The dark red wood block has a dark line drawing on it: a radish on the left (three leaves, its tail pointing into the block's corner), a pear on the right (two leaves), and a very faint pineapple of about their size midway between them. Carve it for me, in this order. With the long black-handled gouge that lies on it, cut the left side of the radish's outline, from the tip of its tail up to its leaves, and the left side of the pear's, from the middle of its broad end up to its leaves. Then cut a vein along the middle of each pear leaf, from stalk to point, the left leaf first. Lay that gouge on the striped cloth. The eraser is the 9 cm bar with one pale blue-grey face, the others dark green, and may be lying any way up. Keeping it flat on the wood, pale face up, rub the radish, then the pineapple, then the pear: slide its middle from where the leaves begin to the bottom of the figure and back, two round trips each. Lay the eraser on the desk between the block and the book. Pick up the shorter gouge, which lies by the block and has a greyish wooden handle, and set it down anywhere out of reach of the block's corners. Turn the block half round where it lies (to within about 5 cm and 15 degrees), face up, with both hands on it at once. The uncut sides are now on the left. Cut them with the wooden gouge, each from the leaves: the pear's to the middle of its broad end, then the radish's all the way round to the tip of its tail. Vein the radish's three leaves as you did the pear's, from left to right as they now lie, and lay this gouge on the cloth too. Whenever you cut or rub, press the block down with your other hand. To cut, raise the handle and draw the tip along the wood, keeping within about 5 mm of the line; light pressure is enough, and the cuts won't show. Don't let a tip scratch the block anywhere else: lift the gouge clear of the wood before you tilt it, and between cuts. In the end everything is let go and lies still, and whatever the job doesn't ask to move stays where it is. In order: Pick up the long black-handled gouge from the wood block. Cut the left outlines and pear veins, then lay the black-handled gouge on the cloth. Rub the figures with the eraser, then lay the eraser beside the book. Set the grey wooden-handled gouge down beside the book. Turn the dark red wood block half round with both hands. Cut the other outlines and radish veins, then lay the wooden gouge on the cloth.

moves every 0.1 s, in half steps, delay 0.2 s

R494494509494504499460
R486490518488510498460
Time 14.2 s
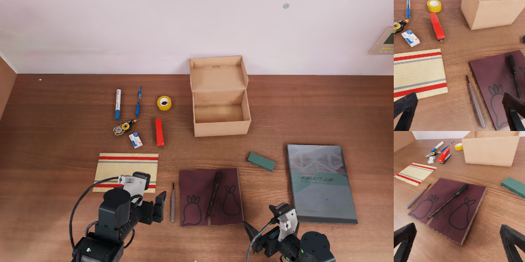C562 R540696288448543574585521548093 L466692306529564571595488472093

R472496539469522492464
R465492562457536490482
R462498580444550483492
R458504588439558480500
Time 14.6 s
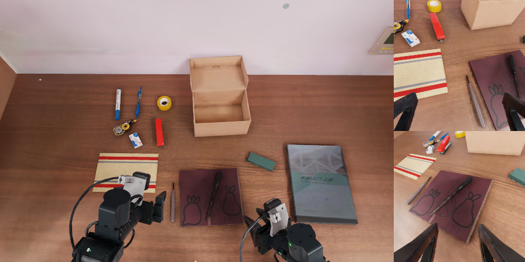C562 R535699290450555567586523545041 L466692306529564571595488472093

R447500592436558481500
R436500589436556485500
R435498593437558488500
R436500596439560488500
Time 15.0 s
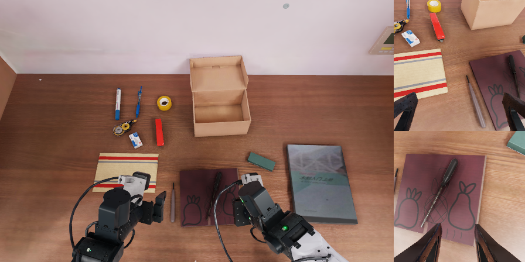C562 R528704300478588543598518513037 L466692306529564571595488472093

R440504588447554490500
R439506580453550493500
R460522547470534498500
R475542522485522501500
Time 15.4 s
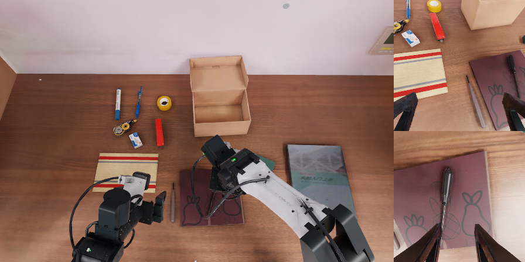C562 R519706313500600509598501482037 L466692306529564571595488472093

R488538500496510499500
R489530496503504494500
R495520495
R499514496499500494500
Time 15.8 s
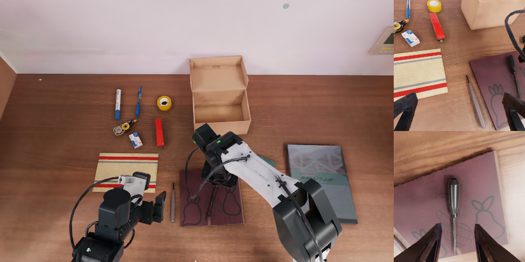C562 R515711317502600499596498471037 L466692306529564571595488472093

R498500510500500500500
R496490520499500506500
R494488521501498506500
R490490518501498506500
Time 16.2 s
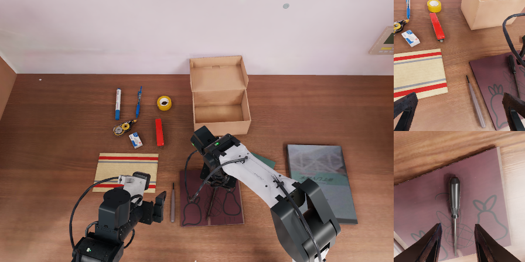C562 R515712316503600499596497471037 L466692306529564571595488472093

R491494513
R492496511
R494496511
R494496511
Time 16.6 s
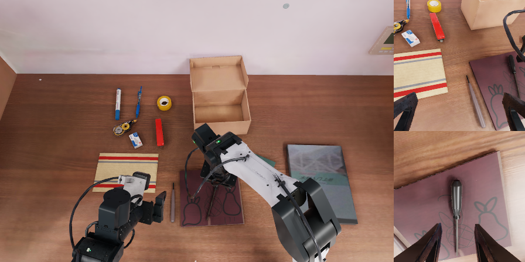C562 R514711318501600499596498470037 L466692306529564571595488472093

R494496511
R494496511
R494496511
R494496509
R497498506
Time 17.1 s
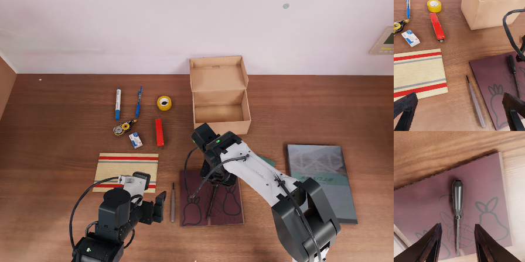C562 R514711318501600499596499471037 L466692306529564571595488472093

hold
hold
hold
R505520495501502496500 L500500500500500500460
R511540488500502492500 L500500500500500500460
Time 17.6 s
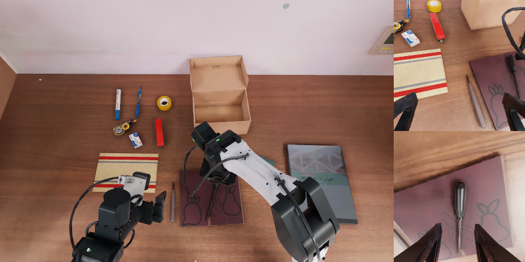C562 R514710319500600500596500471037 L466692306529564571595488472093

R513562486498504489500 L500500500500500500464
R515580485496504489500 L500500500500500500482
R517570487498504491500 L500500500500500500492
R517554485498502491500
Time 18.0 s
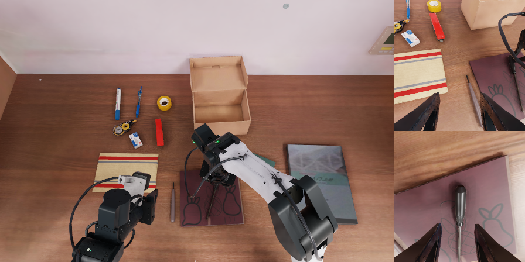C562 R514715319501600500596499471037 L466692306529564571595488472040

R514536489499502494500
R510528490
R508518489501500494464
R506510489501500496464
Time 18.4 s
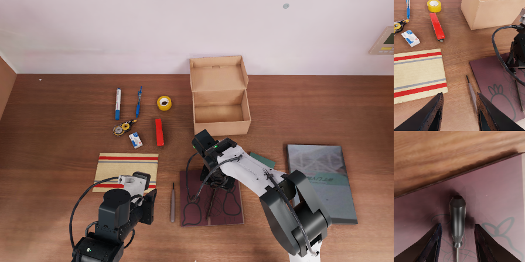C562 R514722319502600499596498471037 L466692306529564571595488472036

R506506491501500496487
R504500493502502498488
R501494496504502499488
R498488498
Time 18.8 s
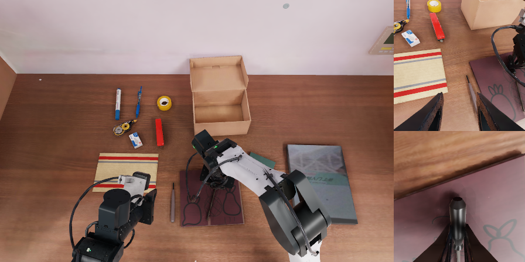C562 R514722319501600499596499471013 L466692306529564571595488472036

R492468498506500501490
R487448502507500504490
R483428503509484506490
R478412506511468508490
R475438501509438506490
R472476497504412503490
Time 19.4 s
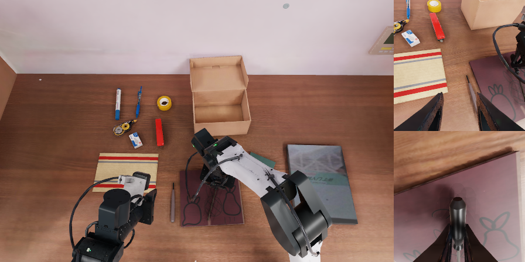C562 R514719318503600498596497473013 L466692306529564571595488472036

R476494489502392498490
R475496491502382498490
R475498491502376498490
R475498491502374498490
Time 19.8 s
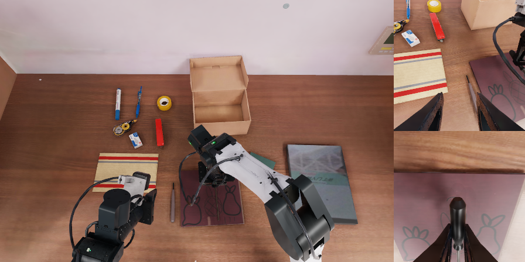C562 R512714318501600500599499513013 L466692306529564571595488472036

R475498491500374498490
R475498491500374498490
R475500491502372498490
R478500489502372498490
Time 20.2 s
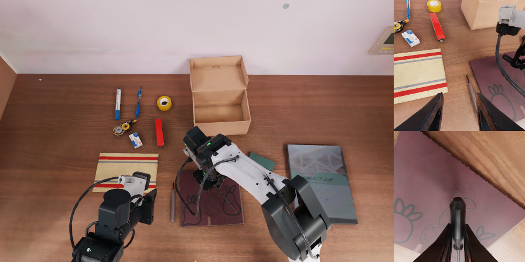C562 R510714318501600501575498566013 L466692306529564571595488472036

R477500491502372498490
R475498493502372498490
R475498491502372498490
R476500489502372498490
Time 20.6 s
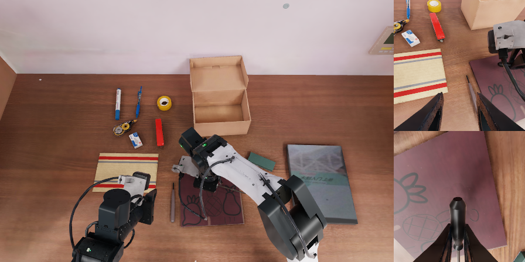C562 R507714318500600502523498597013 L466692306529564571595488472036

R478500489500376498490
R480500490500378498490
R491528486499400496490
R500554482499420494490
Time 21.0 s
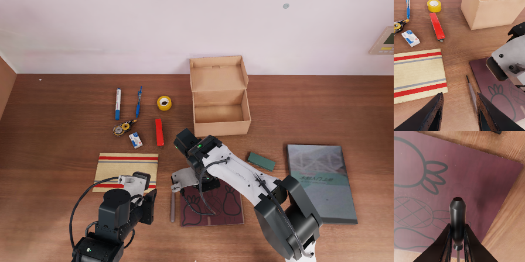C562 R505714318499600502464498593013 L466692306529564571595488472036

R508562481497452493490
R518562481496474491490
R515546485497486493490
R511532488497492495490
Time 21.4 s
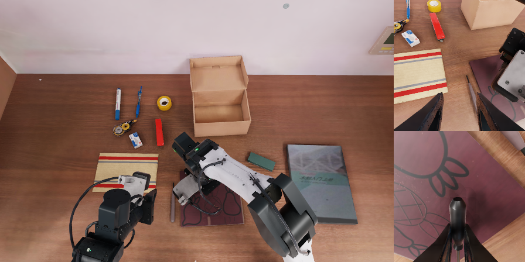C562 R504720318499600502433498575013 L466692306529564571595488472036

R508518489499496496490
R506510491
R504506493500500498524
R501500496502500500524
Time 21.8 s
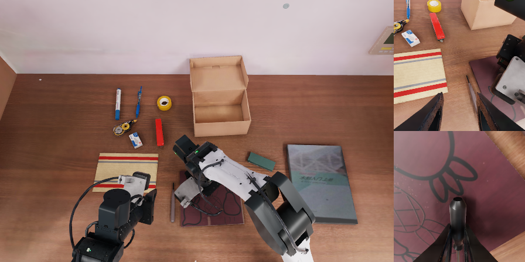C562 R504722318500600502430498572013 L466692306529564571595488472036

R498492500504500501518
R495484503506500503500
R493466505507500504500
R493448507509500506500
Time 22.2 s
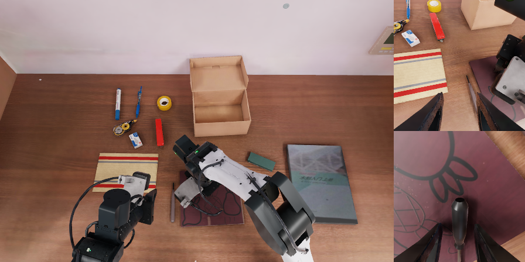C562 R504722318500600502430498572036 L466692306529564571595488472036

R498414512506502511464 L512512502502504500500
R507384514503506517464 L524526505502508502500
R535402521493518537488 L555540513507520504500
R562438526479528555500 L577548521513530505500
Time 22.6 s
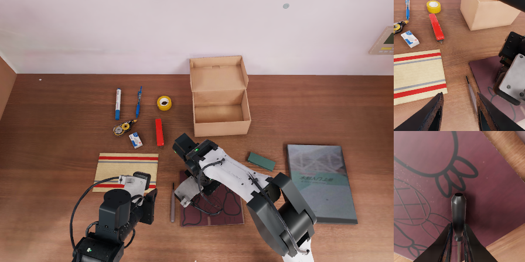C562 R505718317500600500431500572007 L467693306530563572595488471036

R582480516461536562500 L604558522516540503500
R579510501450534566500 L616568521516548503500
R559494512457532575500 L627560527520550504500
R547476530464530581500 L632554534524550505500
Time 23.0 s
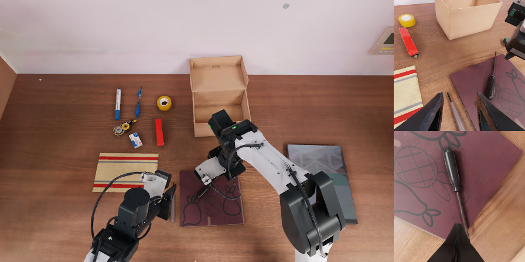C562 R519709325477597492448495585000 L482698312544553572588490453036

R540476526467528575500 L617548527522546502500
R528474532476524571500 L602546522520542504500
R511474525487518557500 L560546504511528506500
R502478521493512546500 L527550487503516507500
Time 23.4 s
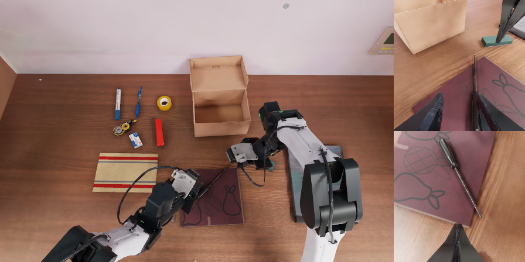C562 R534710330444581482469500595000 L501709318560545566575497434036

R495478515495508534500 L507538485499506504500
R495482513497506528500 L499530484496500501500
R492486509498504518500 L500520490
R491490502502502513500 L500510498
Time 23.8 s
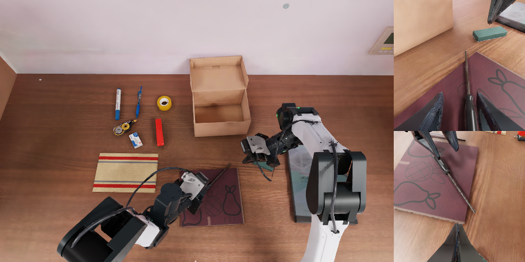C562 R537709333428567482476500597000 L505715317563545563570500429036

R483488491501500504500 L506496511502502498500
R480486480502498498500 L510486522506504499500
R483486480 L510486522506504499500
R485484481 L513488519506504499500
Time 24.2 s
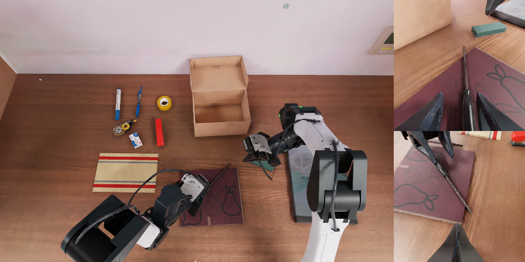C562 R538708333425564483477499597000 L505717317564546562570500429036

R488482487 L510492512504504499500
R490484488 L508494510
R490484488 L508494510
R490484488 L508494510
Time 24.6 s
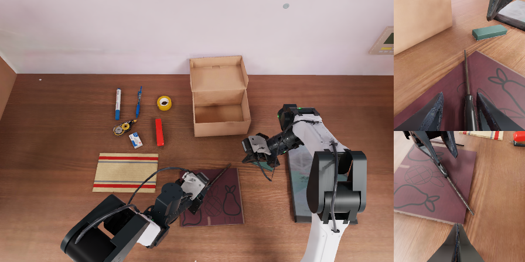C562 R537708333426565483477499597000 L506716318564545562570500428036

R490484488 L508494510
R490484488 L508494512
R490484488 L508494512
R491486492 L508494512
R495492495 L506494509
L506494509
L507496507
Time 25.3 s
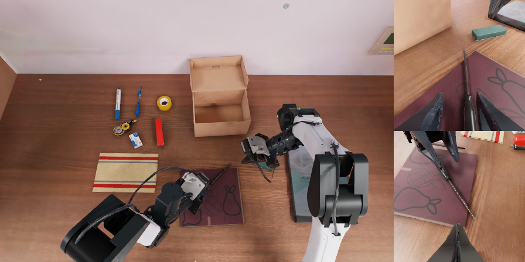C562 R536706331426565483477498597000 L506716318564545562570500428036

L507496507
L505496507
L505496507
L505496507
L505496507
L505496507
L505496507
L503498505
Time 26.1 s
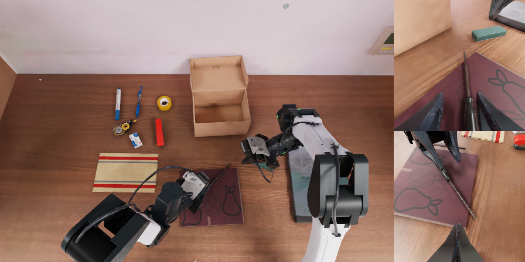C562 R536706331426565483477499597000 L506715319564545562569501428036

hold
hold
hold
hold
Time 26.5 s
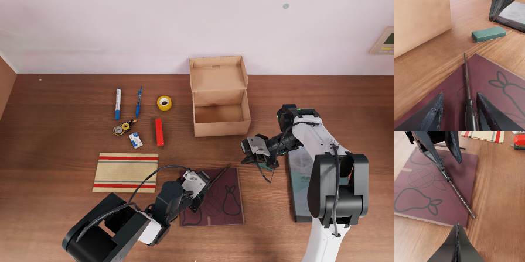C562 R536706331426565483477499597000 L507715319565544562569501427036

R491512496 L502516482498494500500
R481526492498498502500 L503532462496488499500
R469558482491498502500 L498550461494486501500
R460588476485500503500 L488564467489486504500
R474592475482502498500 L491542492494490501500
R491588474479502494500 L502520500500494500500
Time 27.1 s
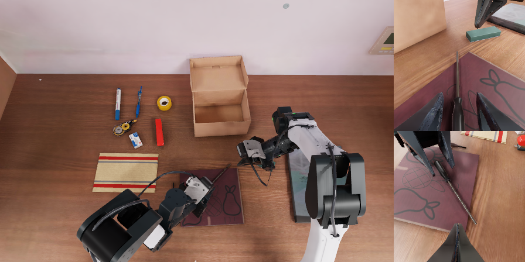C562 R532711330426565484475495597000 L509718316565542563569501428036

R500568478483502493500 L500512498498496500464
R502558482487500491500 L495514495495496503464
R503546484487500493500 L489512492495496503487
R506536489489500496500 L487512493495494503488
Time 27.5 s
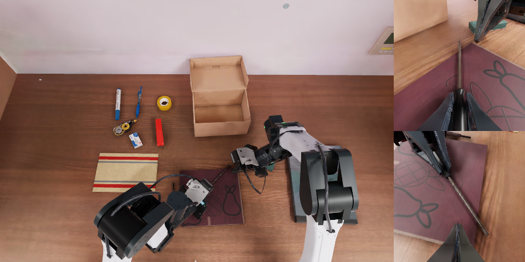C562 R529720328426565482475499597000 L509722316563543564571501429013

R511520506494502501500 L485514491495494503488
R514506523499504504500 L483514491495494503490
R514508523 L483498491495494503490
R511508518 L483480491497492504490
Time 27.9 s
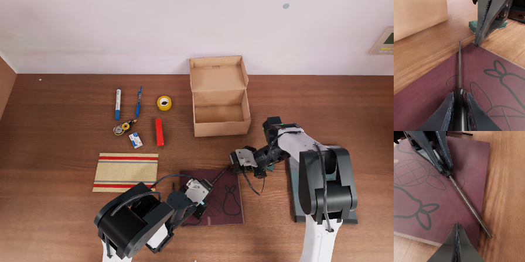C562 R529721328427565481475500597000 L509723316563543564571501429013

R510514510 L490432488497496504490
R507516507 L496388489502498502490
R507516507 L473378460491500513490
R507516507 L452390433479500524490
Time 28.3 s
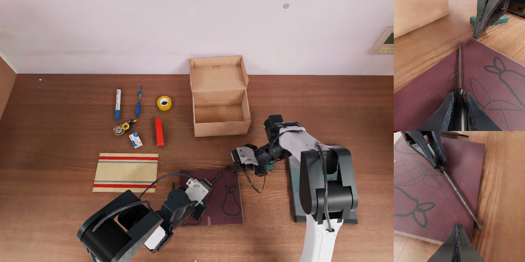C562 R529720329426565483476498597000 L507721315561549563571501430013

R509516508 L437398416471498531490
R509516508 L439400419471498531490
R507514505 L438404421471498531490
R505510507 L436410420469500535490
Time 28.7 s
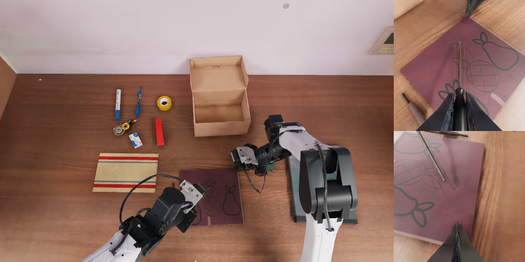C562 R529720329426565483476498597000 L497709301549572548570500429013

R505510507 L449430427470500529490
R505510505 L465450438473502523490
R505510505 L476496465483500513490
R506510503 L486530487493498507490
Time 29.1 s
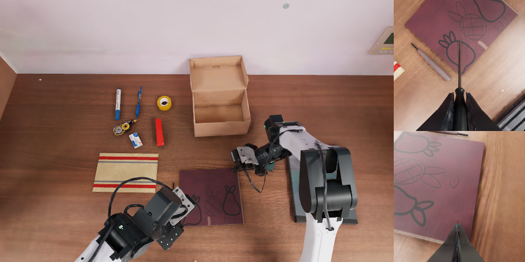C562 R530720330426565483476498597000 L483696283528593524569498427013

R505510505 L491540496
R505510505 L488544489493500507490
R505510505 L490528490495500505490
R505512505 L493518493
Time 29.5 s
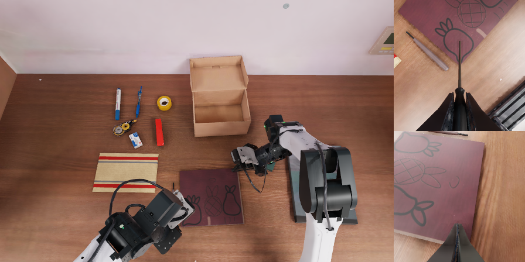C562 R530720330426564483476498597000 L482697281524595520568498427013

R505512505 L493508495504498503490
R504510503 L493504495506496501490
R504506503 L491506496506496501490
R504506503 L491508496504496503490
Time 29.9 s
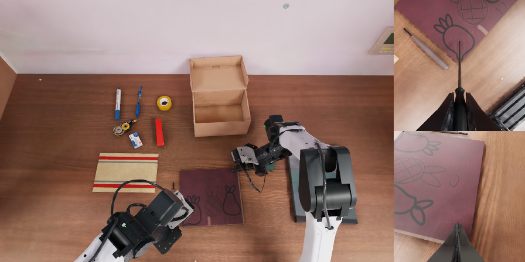C562 R530721330425564482476499597000 L482698281523595519568497427013

R504506503 L491510496
R504506503 L491510496
R504506503 L491510494
R504504503 L491510494
L493510495
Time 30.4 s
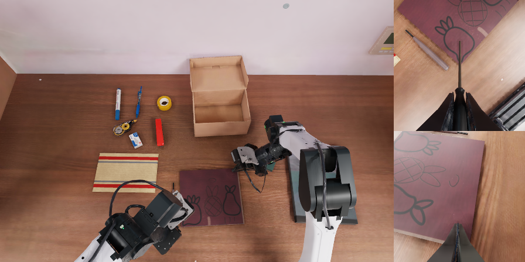C562 R530721330425564482476499597000 L482698281524595520569498427013

L491510494
L491510494
L491510496
L491510496
L491510494
L491510494
R505526487495500493500 L482518486502498502490
R511550474493500486500 L476524475
R517562467491496482500 L461540460504500499490
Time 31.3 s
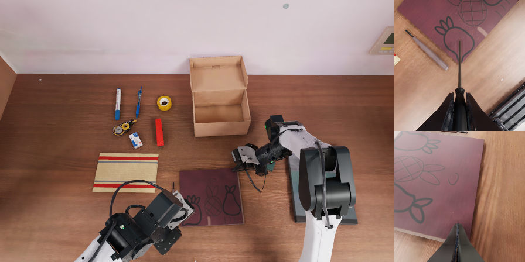C562 R530722330425564482476500597000 L482698281524595520569498427013

R523564458488494477500 L449552449507498495490
R525562458487494475500 L456552457507498497490
R524560460485496475500 L467544473
R524562460487496475500 L475536483499496504490
